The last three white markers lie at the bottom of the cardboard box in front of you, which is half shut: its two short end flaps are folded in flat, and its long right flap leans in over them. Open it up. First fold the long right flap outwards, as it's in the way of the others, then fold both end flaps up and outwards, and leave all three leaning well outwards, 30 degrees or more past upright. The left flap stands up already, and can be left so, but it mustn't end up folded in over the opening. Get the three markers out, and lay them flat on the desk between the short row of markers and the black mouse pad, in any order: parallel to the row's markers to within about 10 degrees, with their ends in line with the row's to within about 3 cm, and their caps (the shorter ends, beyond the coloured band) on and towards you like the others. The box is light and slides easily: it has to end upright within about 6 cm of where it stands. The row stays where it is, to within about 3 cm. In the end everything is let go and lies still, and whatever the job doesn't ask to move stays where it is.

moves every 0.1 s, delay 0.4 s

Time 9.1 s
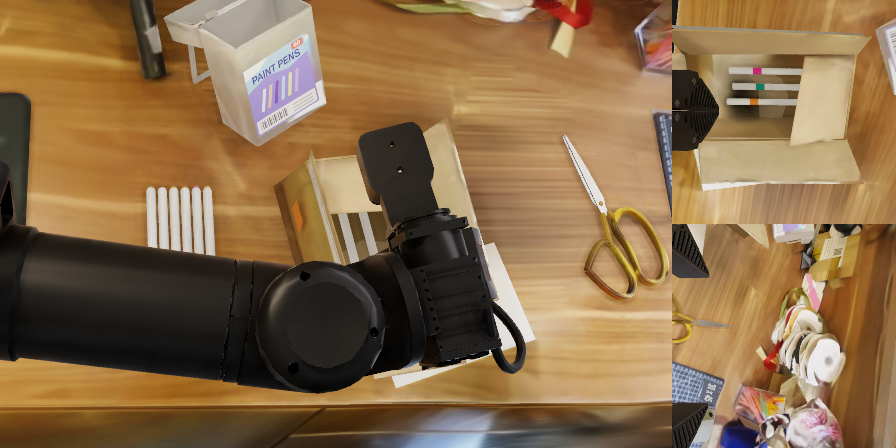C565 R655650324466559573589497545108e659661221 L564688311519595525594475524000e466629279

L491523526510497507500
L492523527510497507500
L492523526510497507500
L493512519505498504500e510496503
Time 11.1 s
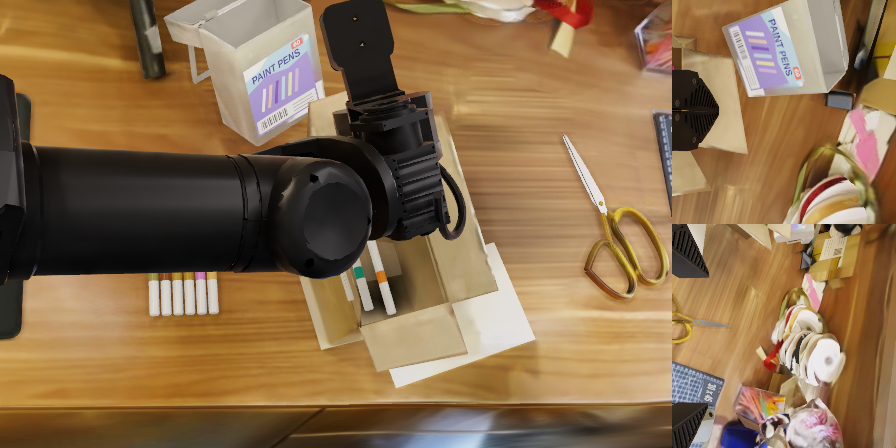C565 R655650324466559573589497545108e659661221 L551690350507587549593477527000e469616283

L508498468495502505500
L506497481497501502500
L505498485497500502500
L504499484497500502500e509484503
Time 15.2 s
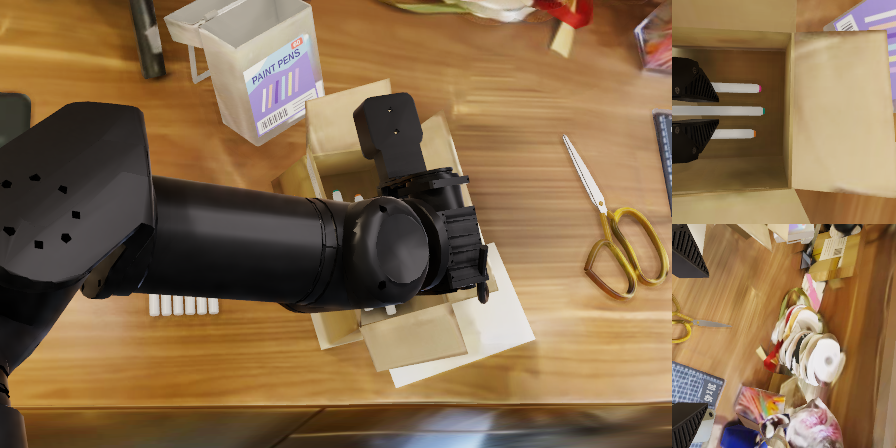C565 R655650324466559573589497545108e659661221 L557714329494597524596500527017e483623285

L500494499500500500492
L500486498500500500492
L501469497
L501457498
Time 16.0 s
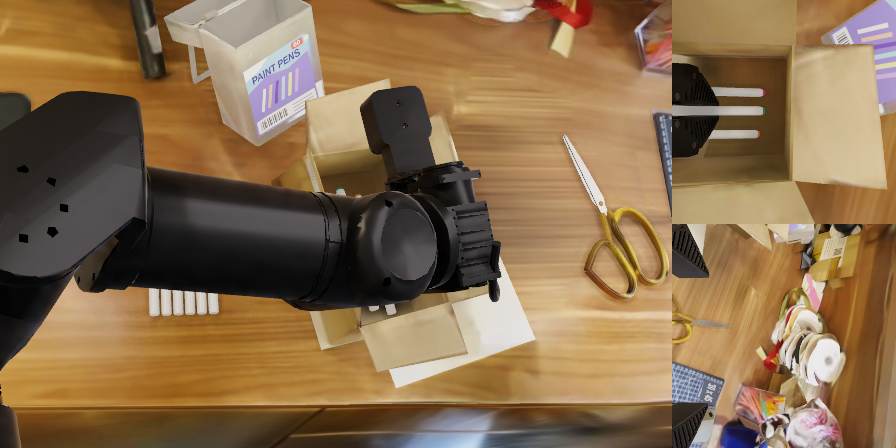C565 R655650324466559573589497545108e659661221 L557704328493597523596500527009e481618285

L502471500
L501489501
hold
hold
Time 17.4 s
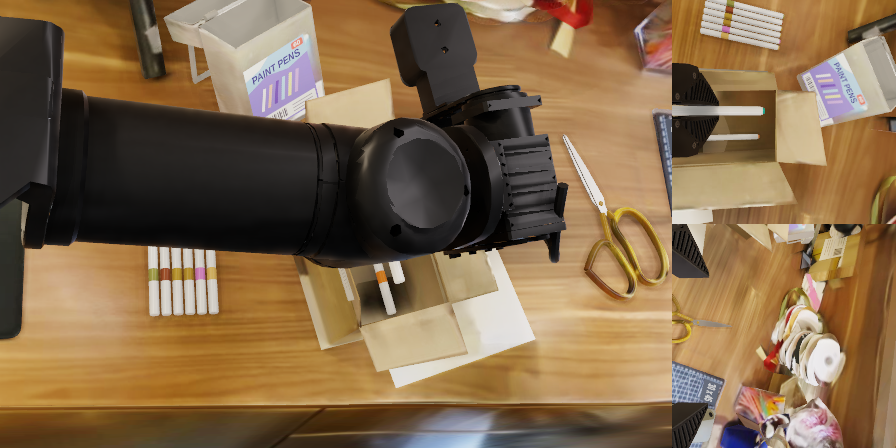C565 R655650324466559573589497545108e659661221 L551672324494597524597499526009e470604283

L467513491500502501492
L470518497500502500492
L473523503500503500492
L473526505
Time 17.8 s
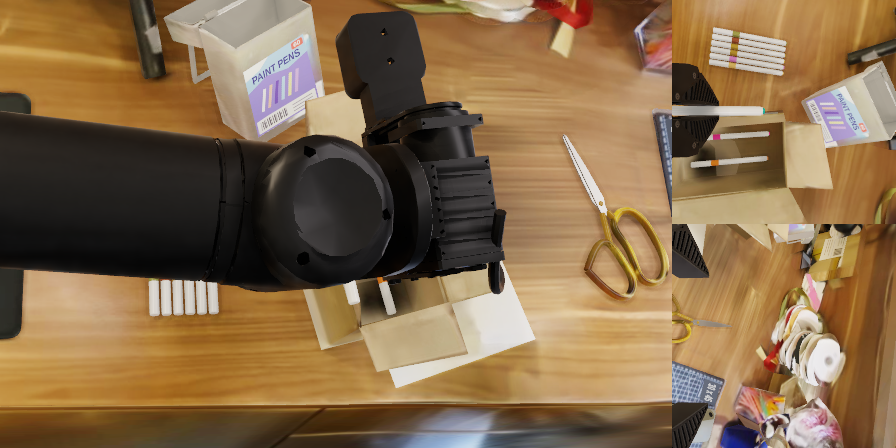C565 R655650324466559573589497545108e659661221 L538672318495597524598499522009e457601278

L483517503
L483517505499501500492e490498492
L479521508e487500490
L469525510500501501492
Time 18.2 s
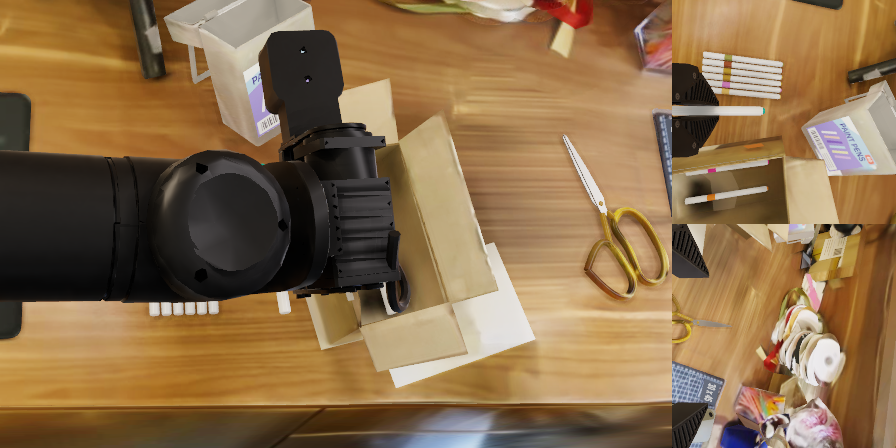C565 R655650324466559573589497545108e659661221 L527679317496597525598500518009e447602272

L482516506
L482517504
L478521507500502499492
L471527508
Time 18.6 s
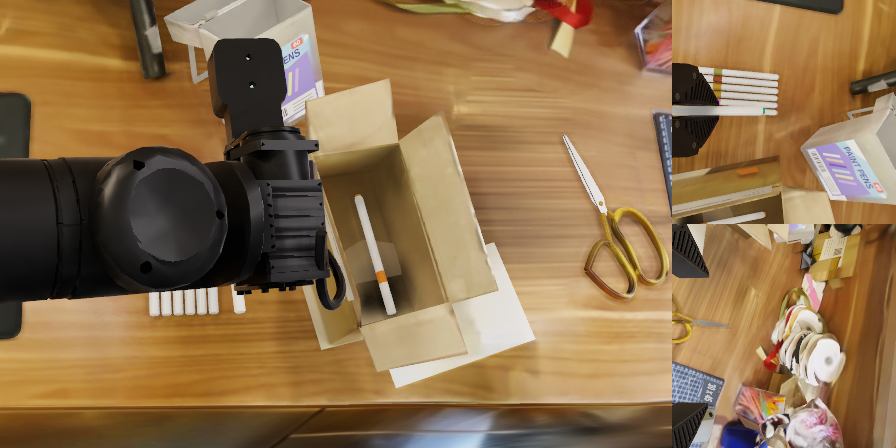C565 R655650324466559573589497545108e659661221 L519687320497597525599500515009e443604268

L481518505
L483518504500501500492
L480522506
L475526506499500501492
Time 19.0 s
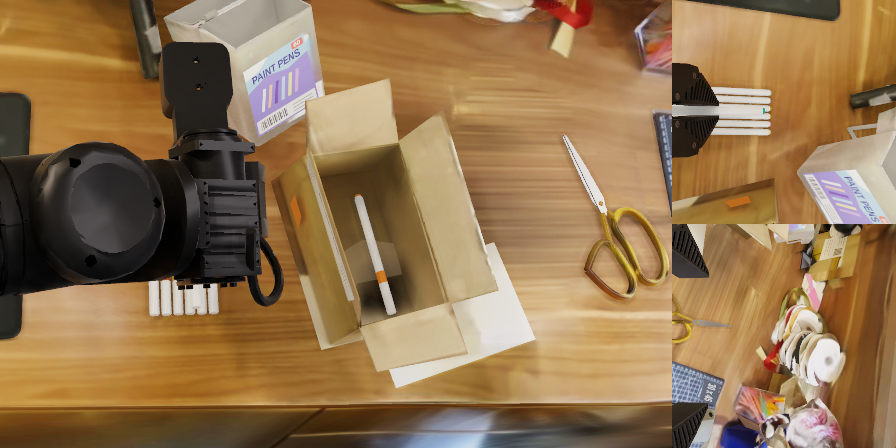C565 R655650324466559573589497545108e659661221 L510694322498597524599499513009e439606264

L485516504
L492515502
L495517502
L494519500499501500492
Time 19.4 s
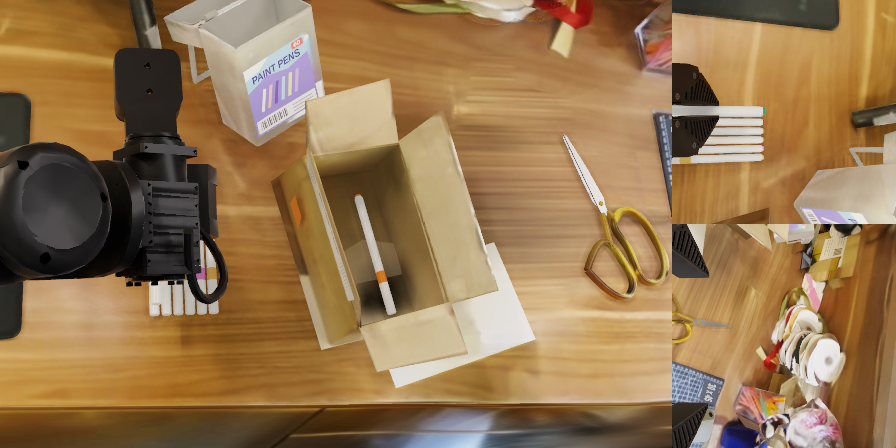C565 R655650324466559573589497545108e659661221 L503702324498597525599499511009e436608261

L496513501
L497511501e500509499
L500510500e501510500
L500510500
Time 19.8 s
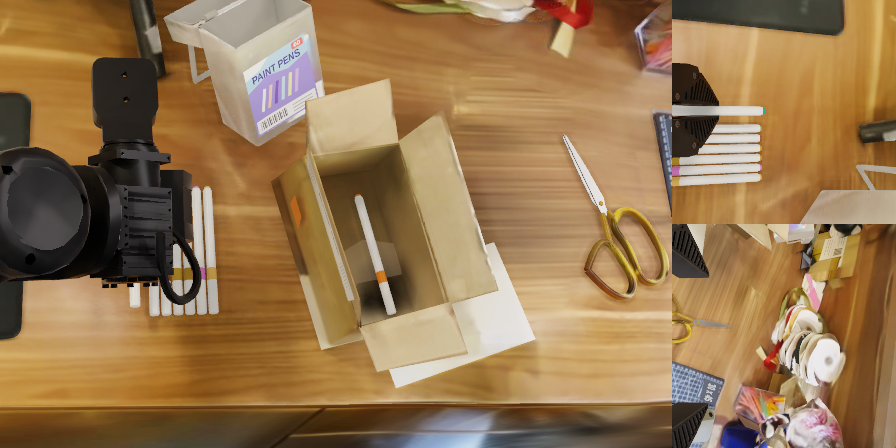C565 R655650324466559573589497545108e659661221 L500708325498597524599499511009e436610261

L499508501
L500508502
L500509501
L500507500
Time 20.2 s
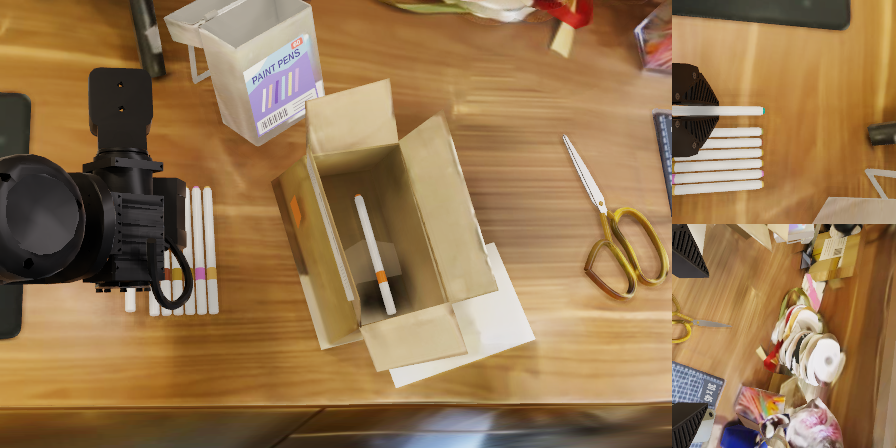C565 R655650324466559573589497545108e659661221 L499712325498597524600500510009e436613261

L500504500
L500502501
hold
hold
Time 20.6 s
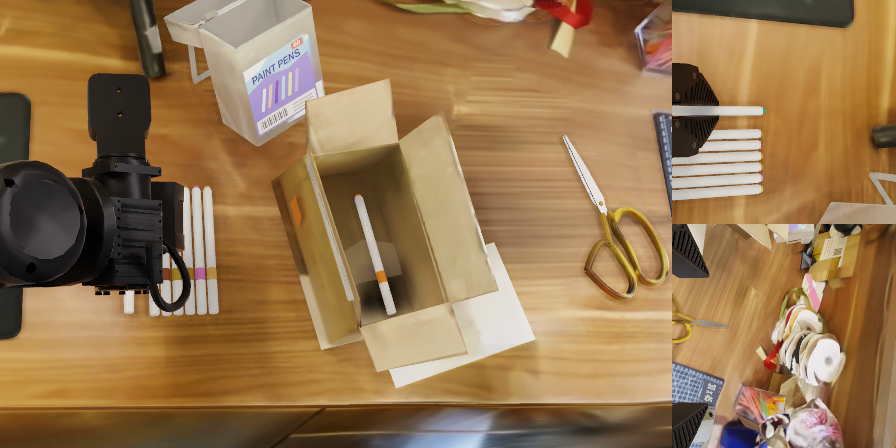C565 R655650324466559573589497545108e659661221 L499714325498597524599500510009e437614261

hold
hold
hold
L500500500500500500514
L500500500500500500506
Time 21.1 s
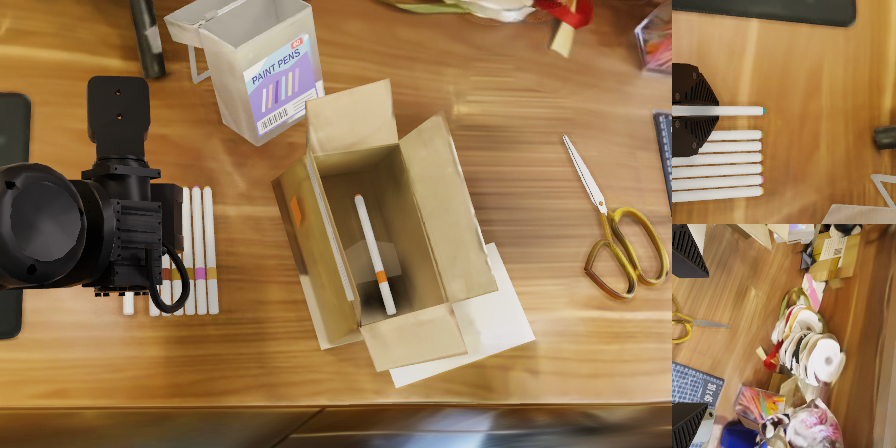C565 R655650324466559573589497545108e659661221 L499714325498597524599500510009e437614261

L503479499
L506458498500499500500
L520450497502498501500
L532457492503498502500
L540463486502498502500e513497514
L540463487501498502500e517495517
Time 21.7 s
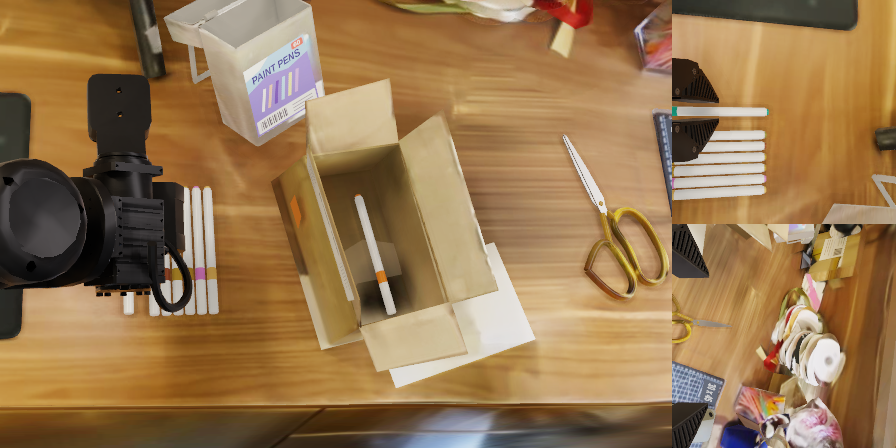C565 R655650324466559573589497545108e659661221 L500707324497597523599500512015e437612262

L541464486501498501500
L540463487502498502500
L539463487502497502500
L539463487502497502500e534474521
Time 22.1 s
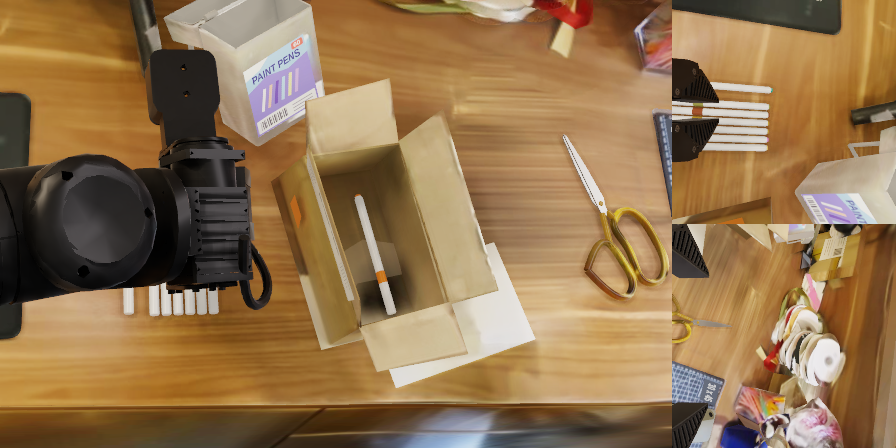C565 R655650324466559573589497545108e659661221 L513692320492597524598504517015e441608266

L536470492e536471519
L532476500502499502500
L527482502501497502500
L529487509501497502500
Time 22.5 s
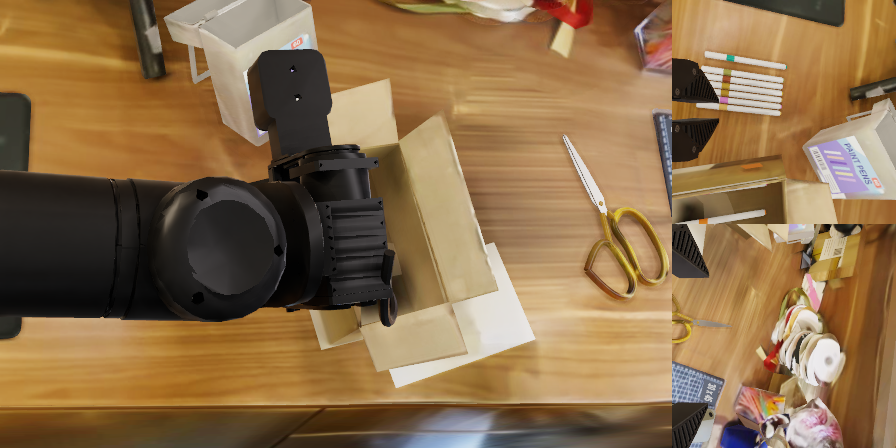C565 R655650324466559573589497545108e659661221 L529678315488596525597506523015e452603275

L530492515501498502500e537488510
L527495516501498501500e534489508
L515496512
L512498509501498501500
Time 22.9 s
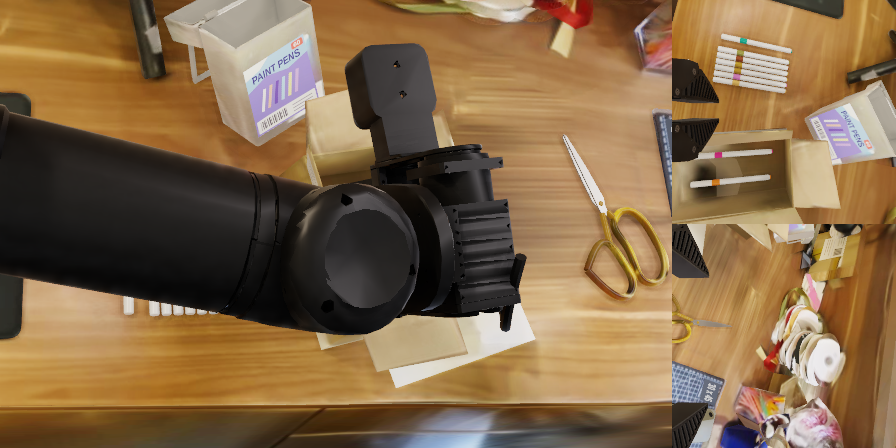C565 R655650324466559573589497545108e659661221 L542671316485595526596509525015e466596281

L514499509
L513499508
L510499506
L509499504500499501500
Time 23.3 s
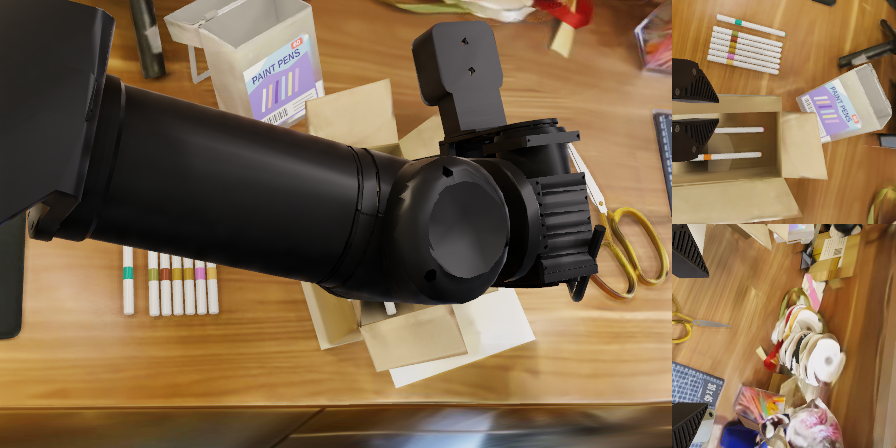C565 R655650324466559573589497545108e659661221 L550670321483595527596510527015e476594284

L507499503
L506499503
L506499504
L506499503
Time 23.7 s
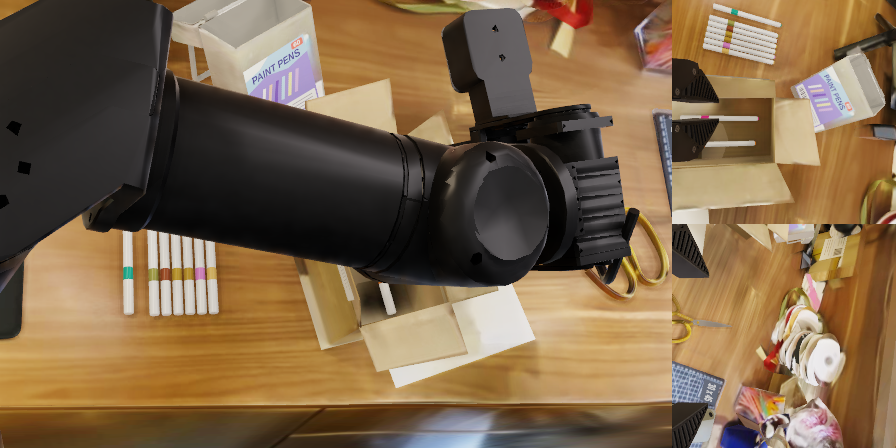C565 R655650324466559573589497545108e659661221 L555669324482594527595510528015e482594285

L505499502
L503499500
hold
hold
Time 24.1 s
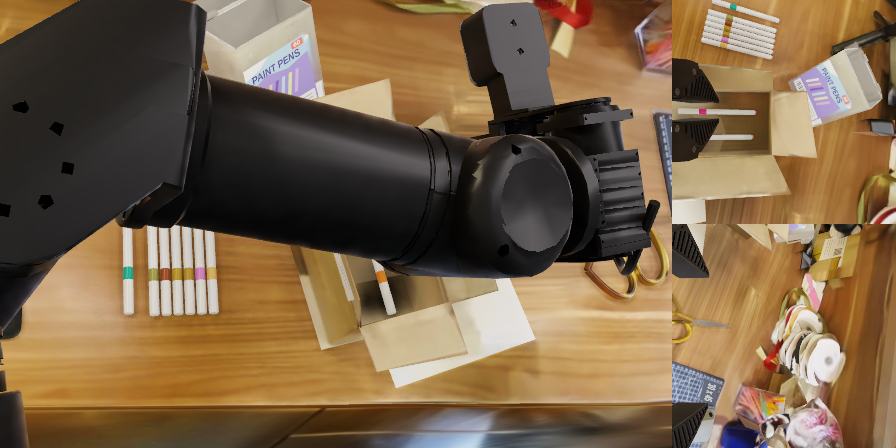C565 R655650324466559573589497545108e659661221 L558669325481594527595511529015e485594286

hold
hold
hold
hold
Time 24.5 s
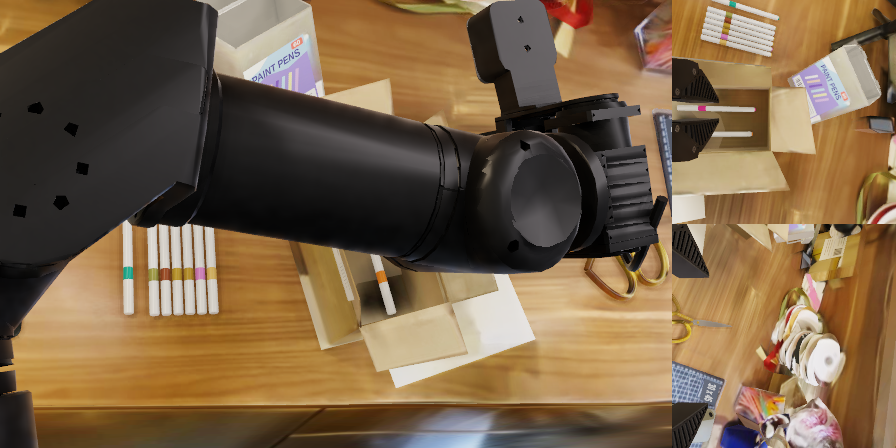C565 R655650324466559573589497545108e659661221 L558669325481594527595511529015e487595286

L498515502499499502500
L495530505499499504500
L493538505499500504500
L495526503
L495525503499500503500e504518502
L496531506499500504500e508523502
L494539504498500505500
L495526503499500503500
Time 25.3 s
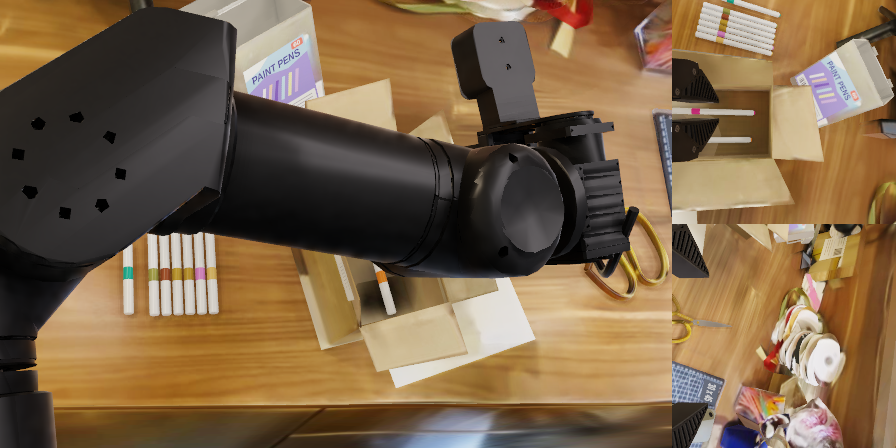C565 R655650324466559573589497545108e659661221 L556680327477594525594515529015e489600287

L495525503499500502500
L495530505
L494534503499500502500
L495522501
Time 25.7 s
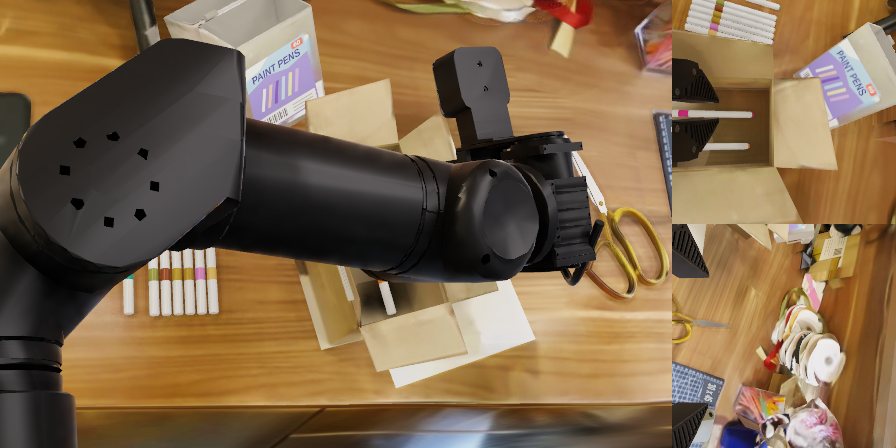C565 R655650324466559573589497545108e659661221 L555692328472593524594521528015e492607287

L497517501e500515499
L497516502e499516499
L496517500
L496513501
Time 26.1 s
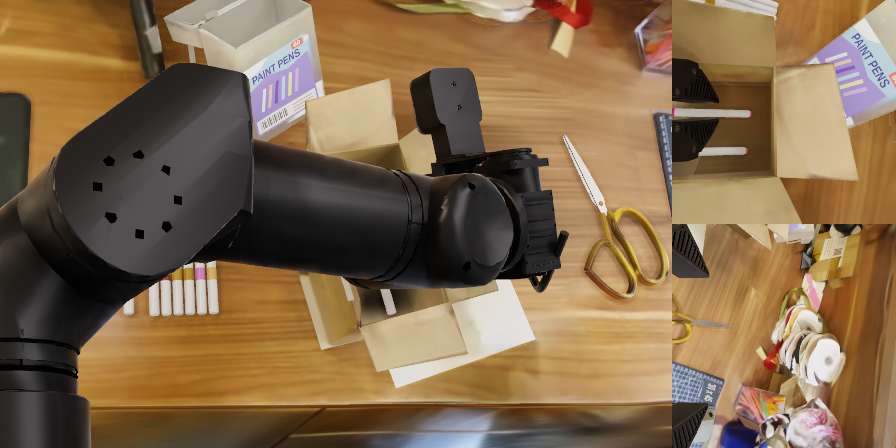C565 R655650324466559573589497545108e659661221 L553703329470593523593523528015e493613287

L497511501
L498509501
L498507502
L498507501
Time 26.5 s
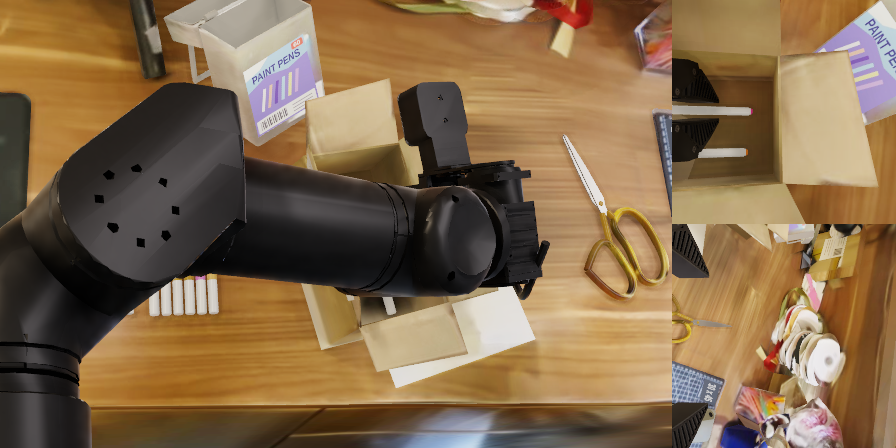C565 R655650324466559573589497545108e659661221 L552708330470593523593523528015e494617287

L498508501
L498509501
L498505501
L499502500
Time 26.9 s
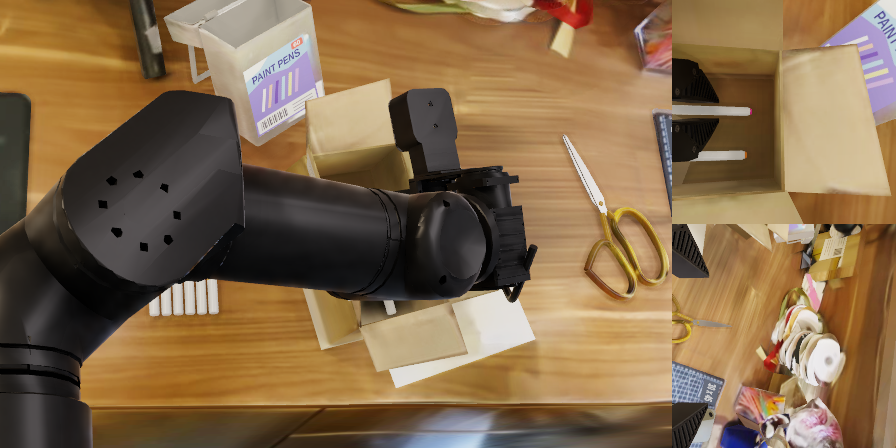C565 R655650324466559573589497545108e659661221 L552711330470593523593523528015e494619286

hold
hold
hold
hold
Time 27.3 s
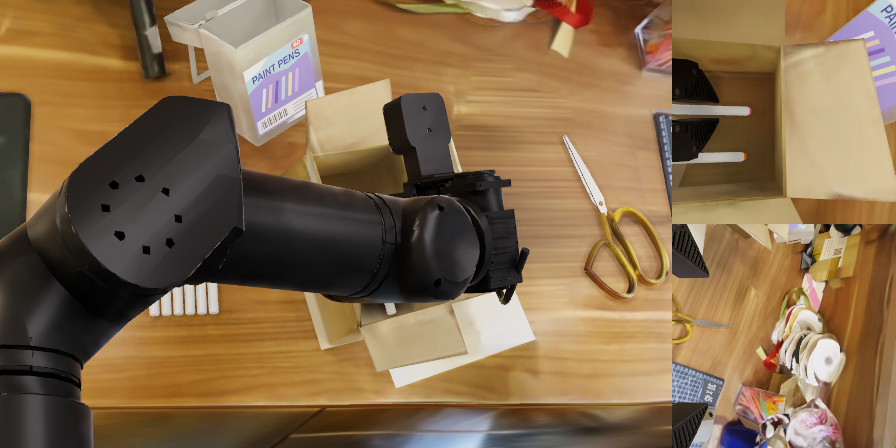C565 R655650324466559573589497545108e659661221 L551713330470593523593523528014e494619286

hold
L499501500500500500486
L499502500500500500486
L499501500500499501492
L499501500500499501492
L501493500500500500492
L504484500
L507467499
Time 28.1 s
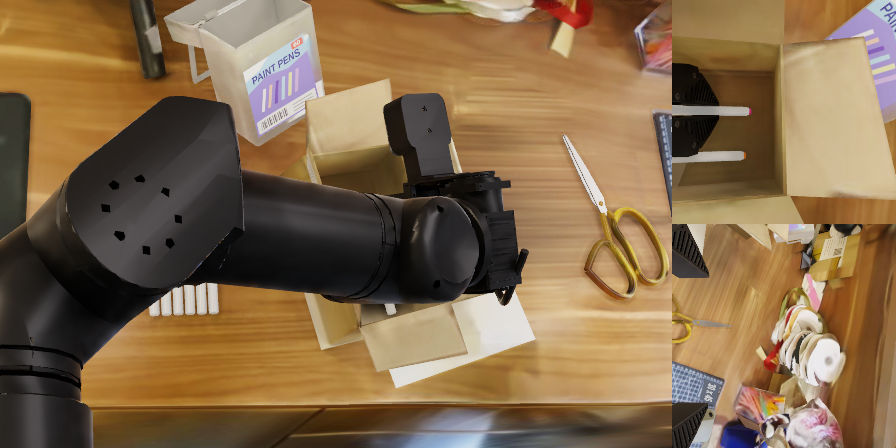C565 R655650324466559573589497545108e659661221 L551713330471593523593523528009e494619286

L509455499
L508450500502500496492
L506450500503500494492
L504451499503500492492
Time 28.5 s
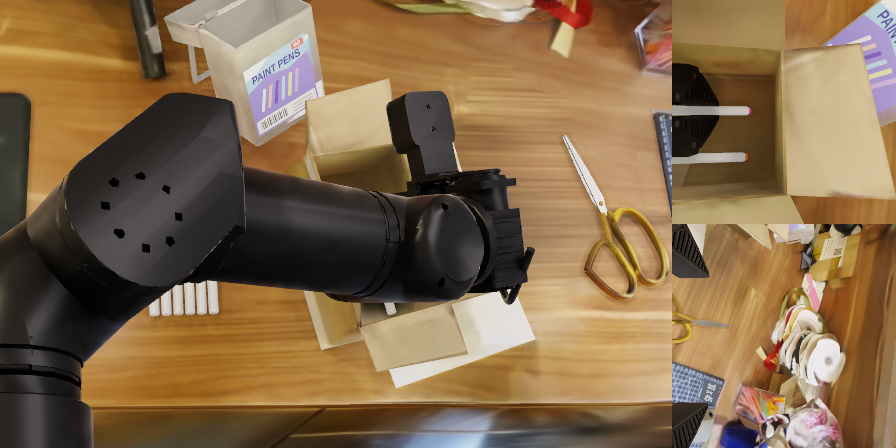C565 R655650324466559573589497545108e659661221 L552708329470593522593524528009e493616287

L504451498503500491492
L502469500502500495492
L503487501
L501497499
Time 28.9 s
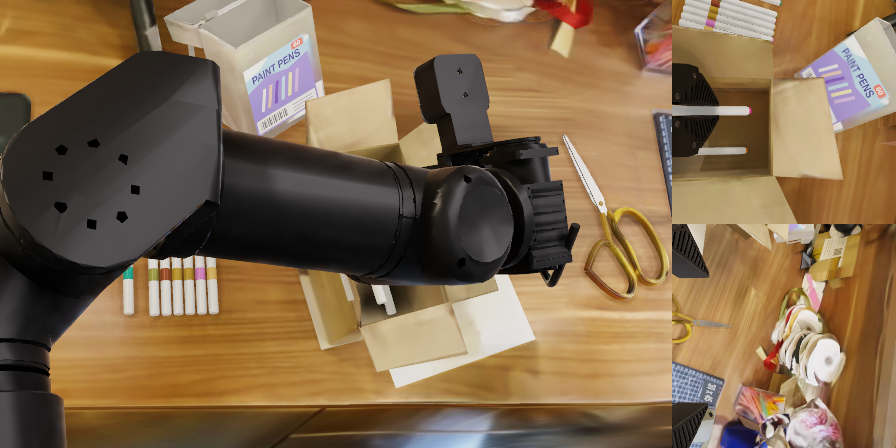C565 R655650324466559573589497545108e659661221 L554690329476594525594516529009e488609287

L501497499
L501497500
L501497500
L501497500
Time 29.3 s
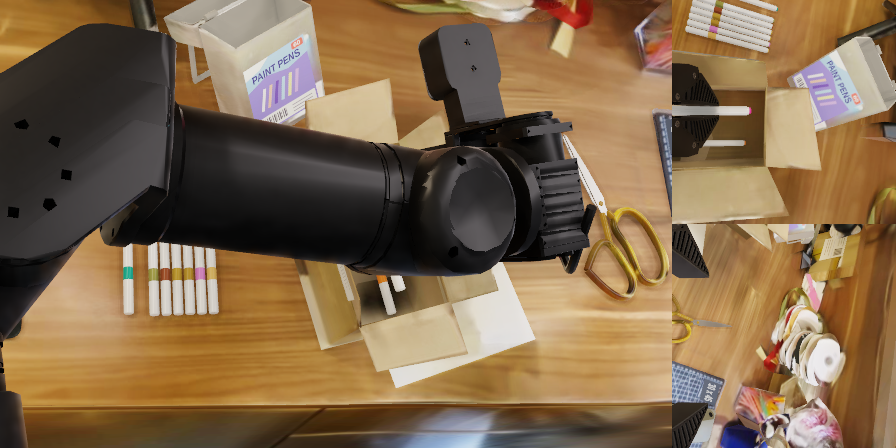C565 R655650324466559573589497545108e659661221 L554683329480594526595512529008e484605287

L501497500
L501497500
L501497500
L501498500
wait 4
L492478497500502499492
L483458493500503498492
L475465490501503497492
L473485483501503498492
L470497479500503499492e465485487
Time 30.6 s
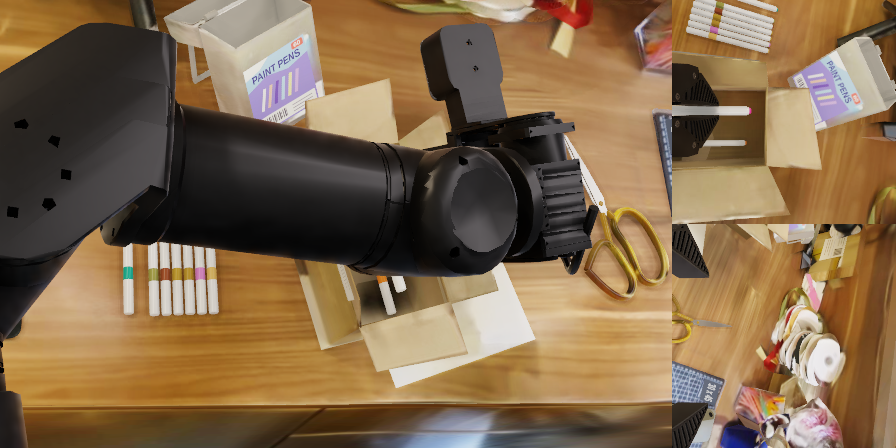C565 R655650324466559573589497545108e659661221 L553680327481595526595512528009e480603286

L482498487e480482491
L479505495501501499492
L472513496501502498492
L464517495500502499492
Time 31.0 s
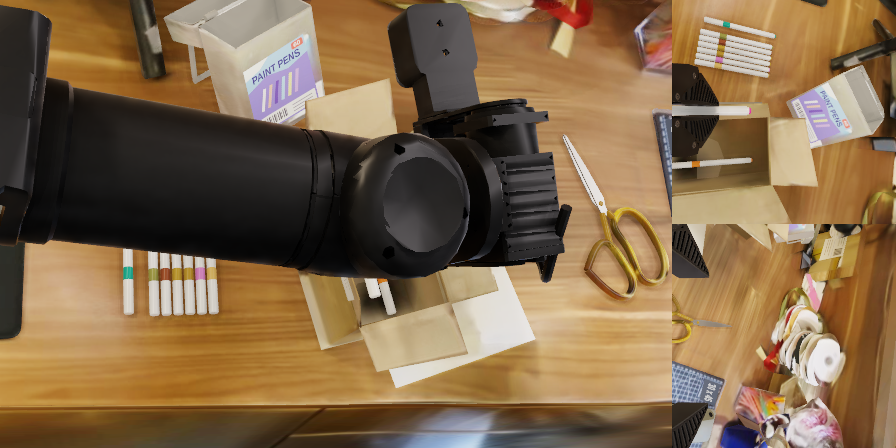C565 R655650324466559573589497545108e659661221 L543670321485595527597508524008e468598282

L479511495
L481514501499501499492e485496491
L477519506500503498492e481498488
L468523507
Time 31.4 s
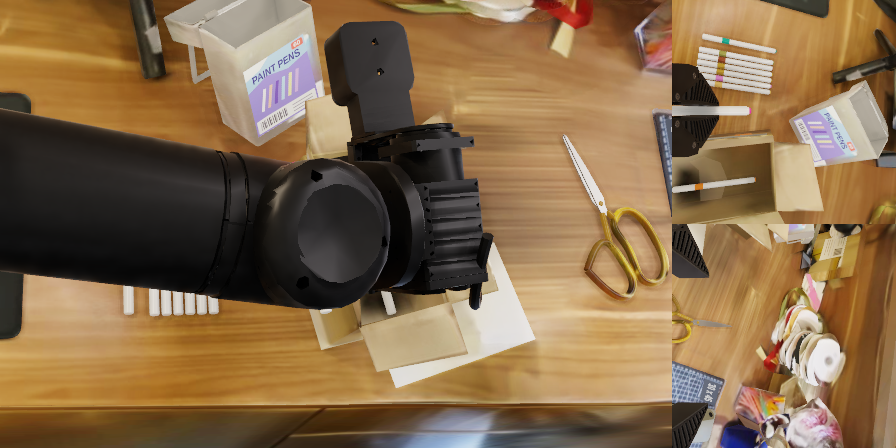C565 R655650324466559573589497545108e659661221 L532674319488595529597506521009e458596277

L480516503
L481517503499501499492
L476520506500503498492
L468525507
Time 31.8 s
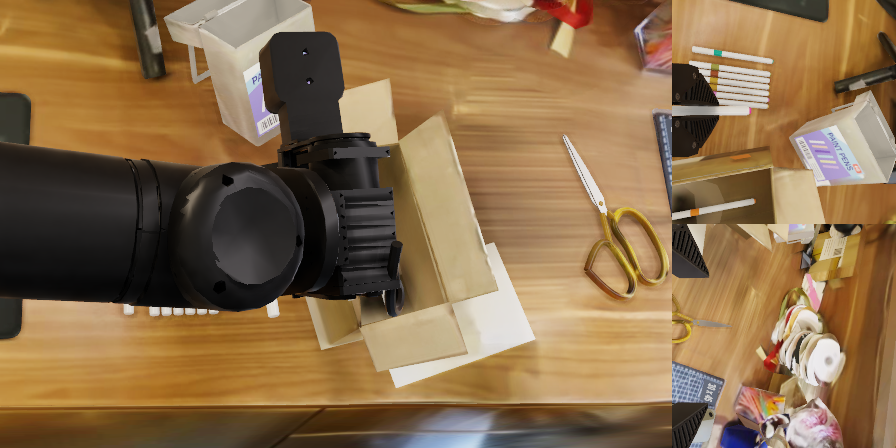C565 R655650324466559573589497545108e659661221 L523680321490595530598505519008e449596272

L479517504
L480517504500501499492
L476520507
L467526507499501499492
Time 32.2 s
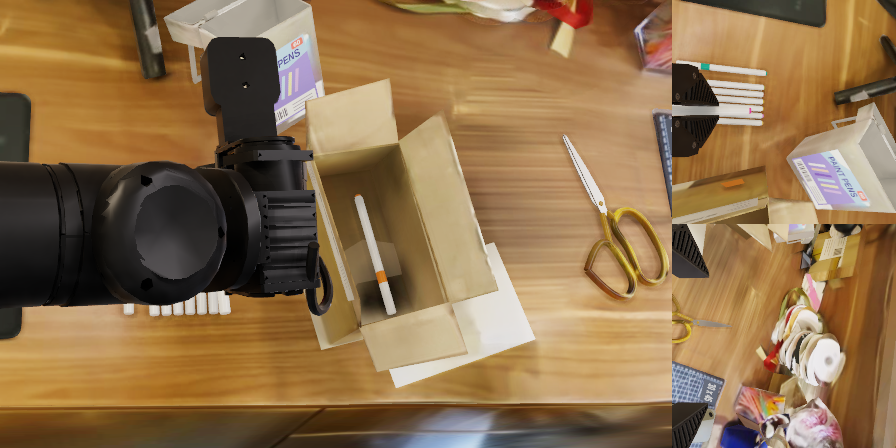C565 R655650324466559573589497545108e659661221 L515687323492595530599503516008e443599268

L479517504
L478518504
L477522506500501499492
L472525505499501499492
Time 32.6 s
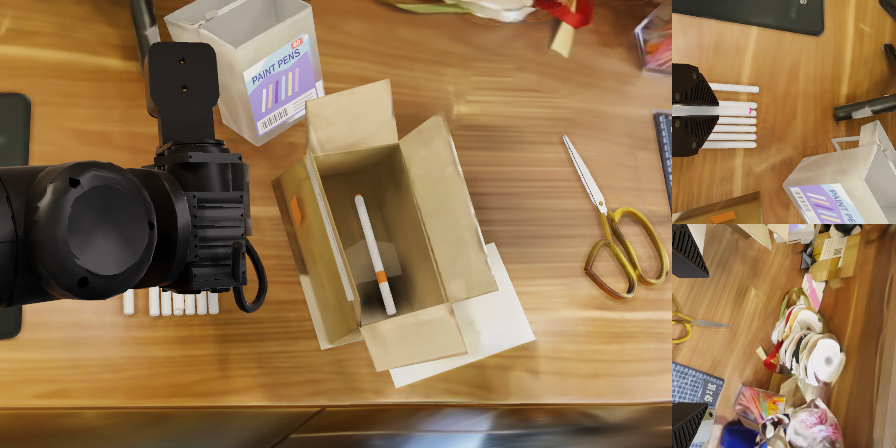C565 R655650324466559573589497545108e659661221 L506694325495595531599501512009e438601263

L482516502
L488515502
L492518502
L491519500e498513498
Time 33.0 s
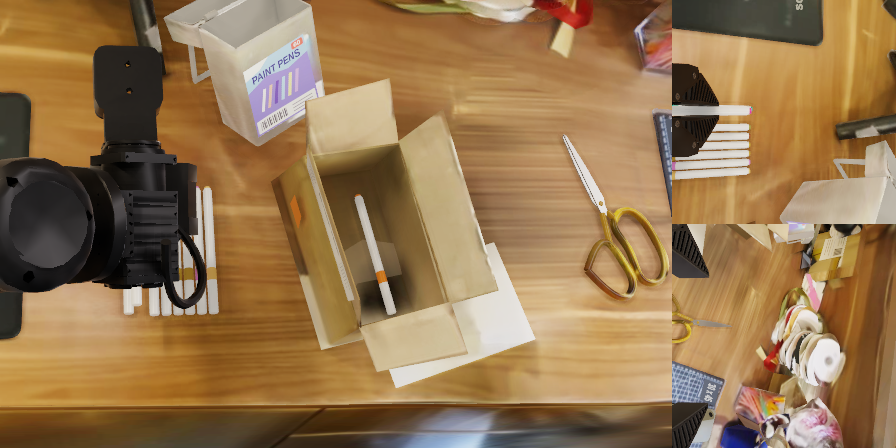C565 R655650324466559573589497545108e659661221 L498701327497595531599500511008e435604260

L494514500e498512497
L496512500
L498510500
L499510500
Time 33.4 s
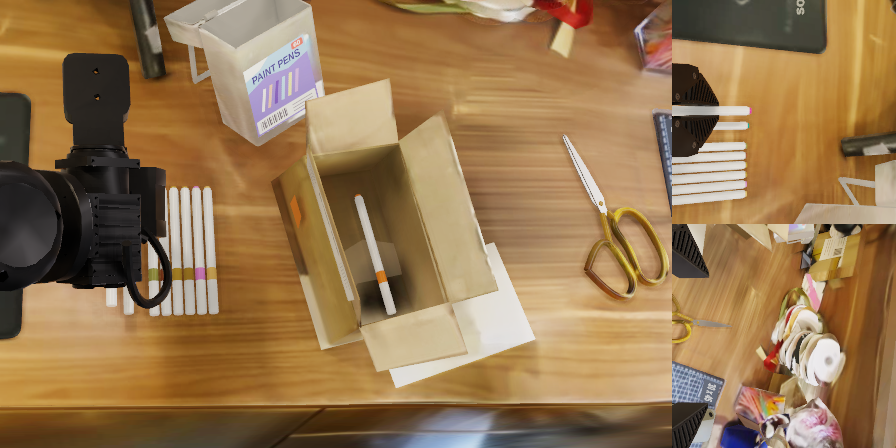C565 R655650324466559573589497545108e659661221 L494707328497595531599500510008e434606259

L499510500
L498510499
L498509500
L499507500
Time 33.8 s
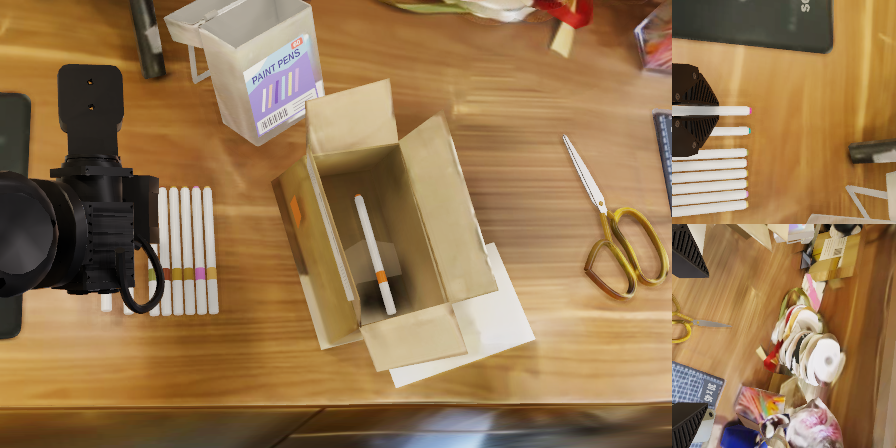C565 R655650324466559573589497545108e659661221 L494711328497595531599500511008e434609259

L499504500
L499503500
L498502500
L498502500
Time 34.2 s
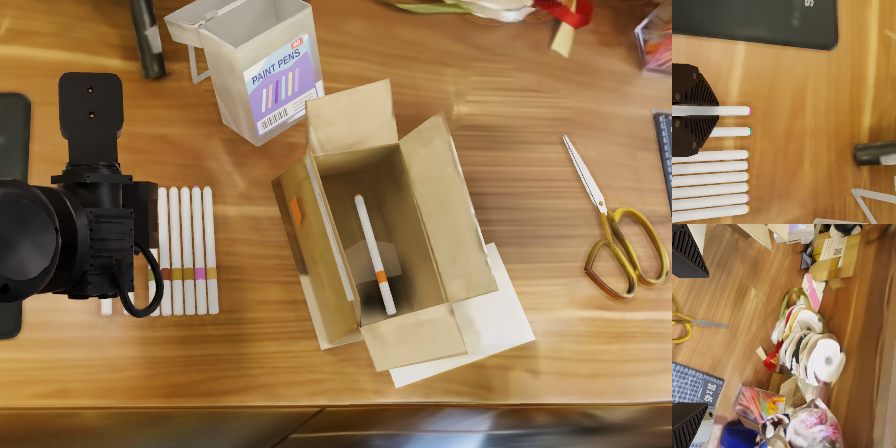C565 R655650324466559573589497545108e659661221 L494713328497595531599500511008e434610259

L498502500
L498502500
L498502500
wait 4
L500500500500501500514
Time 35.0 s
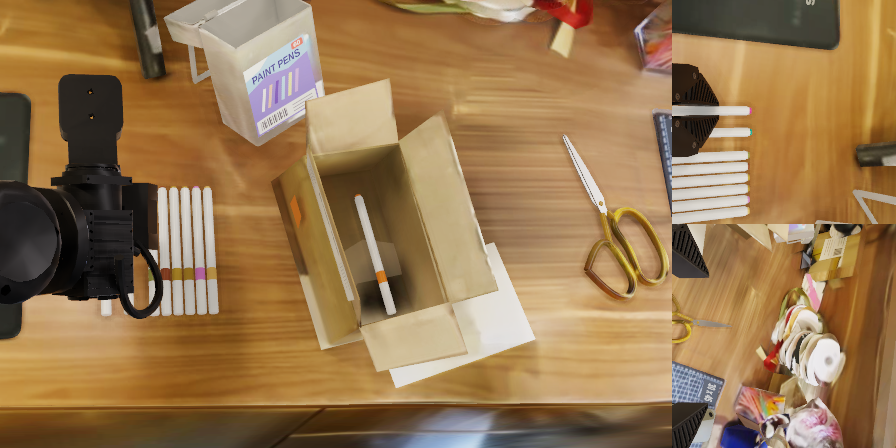C565 R655650324466559573589497545108e659661221 L493714327497595531599500511008e435610259

L500500500500501500506
L504477498500500499500
L509454496
L528448493502499496500
L541457487503498494500e499498499
L546464480501498494500e502504503
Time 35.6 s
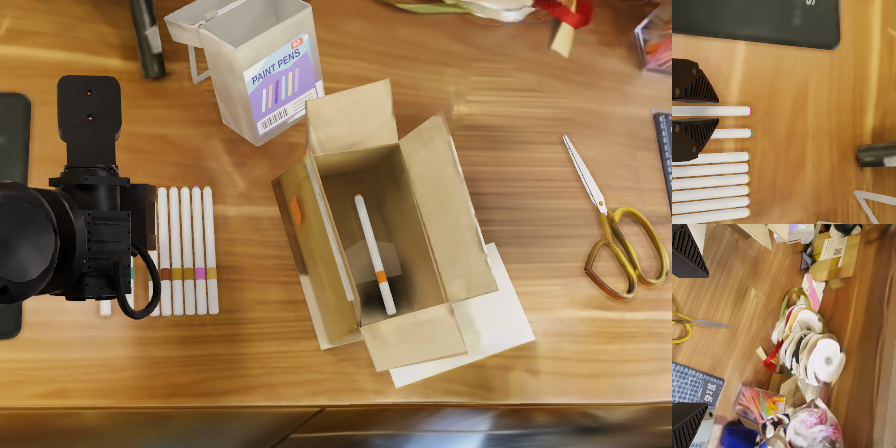C565 R655650324466559573589497545108e659661221 L493712326497596529599500511015e434609259

L547466479501498494500
L549465480502498494500
L548466479501498494500
L547466479501499494500
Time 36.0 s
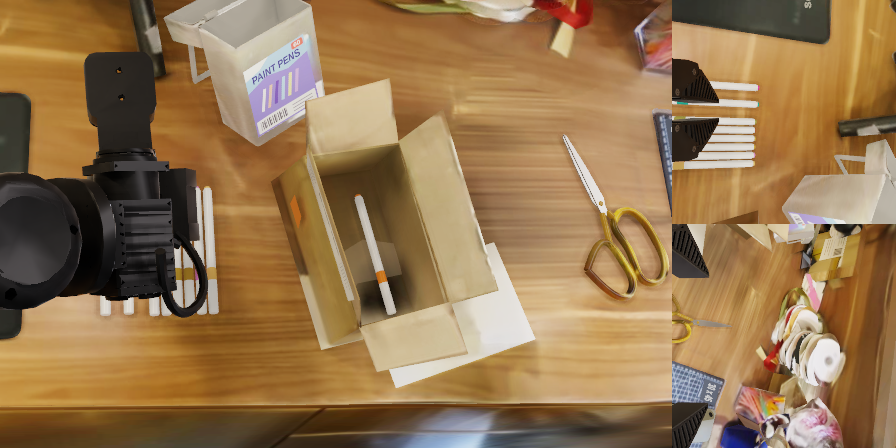C565 R655650324466559573589497545108e659661221 L506694322501595532599494516014e433606258

L547466479501499494500
L542472487501498495500
L537479495501498495500
L532484498501498496500
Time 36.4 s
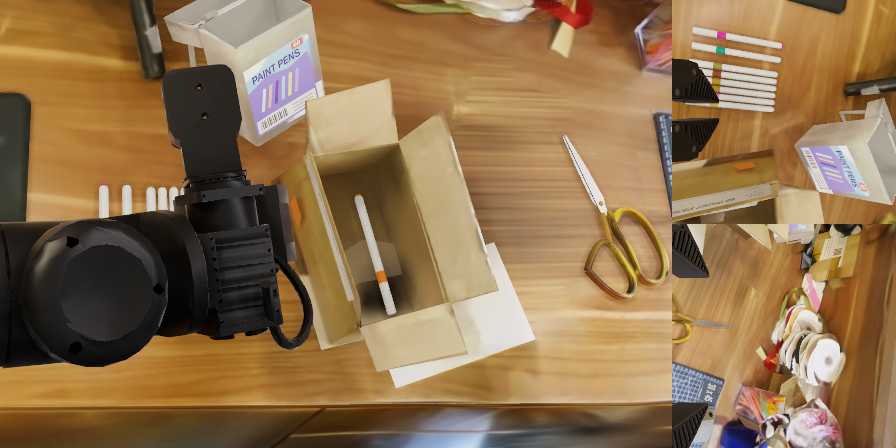C565 R655650324466559573589497545108e659661221 L524680315508594534597485520014e438606263

L521489498
L517495504500500497500
L515498510500499497500
L515498510500498498500
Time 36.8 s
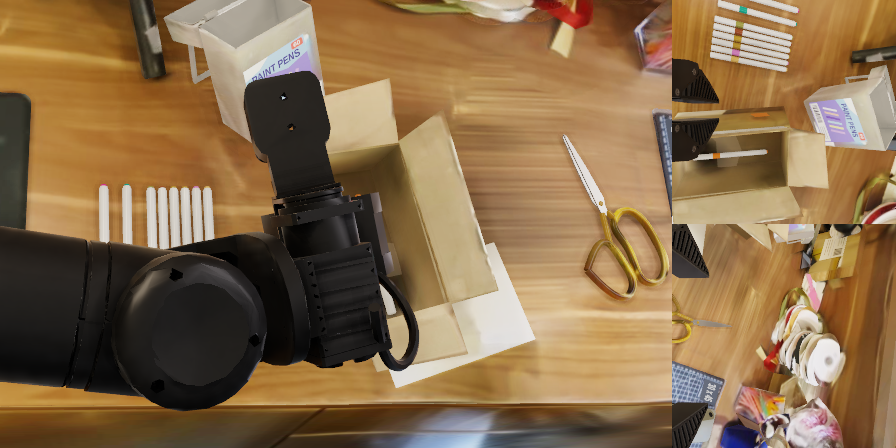C565 R655650324466559573589497545108e659661221 L540671313513592536595478524014e446604270

L513498508500499498500
L510498506
L508499504500499499500
L508499503
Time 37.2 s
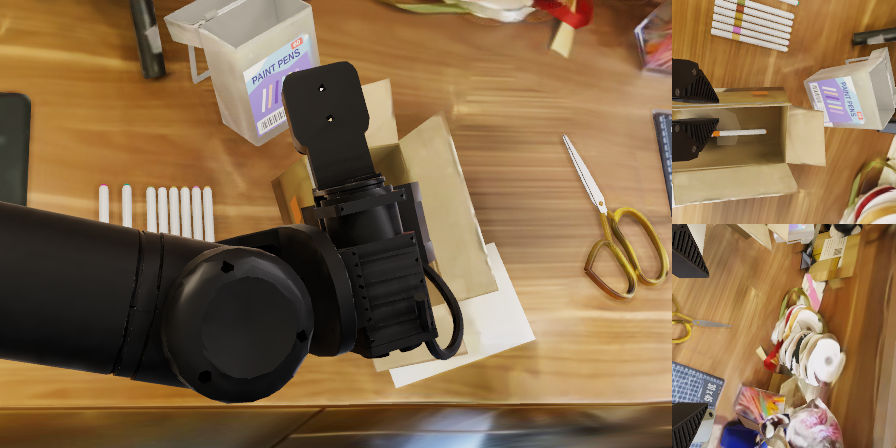C565 R655650324466559573589497545108e659661221 L546669316516592536593474525014e451604274

L508499504500500499500e505496503
L507498504501500498500
L506498504
L504499502
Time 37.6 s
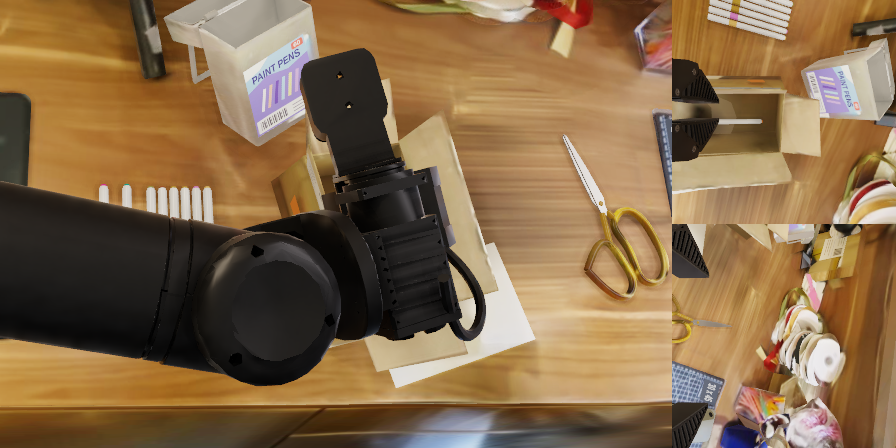C565 R655650324466559573589497545108e659661221 L549669318516592537593473526014e454605276

L503499501
hold
L502499499
hold
